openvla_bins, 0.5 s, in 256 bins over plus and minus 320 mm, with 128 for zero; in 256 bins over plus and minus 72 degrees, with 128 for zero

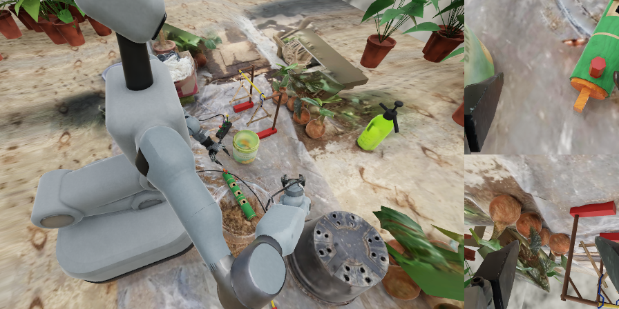R 288 98 969, 25 -25 94, -96 4 27, 59. L -40 35 1252, 64 65 42, -53 76 -38, 79. Camera 1149, 0 -60 -80

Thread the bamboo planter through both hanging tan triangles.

128 128 128 128 128 128 151 143 174 113 131 145 171 201
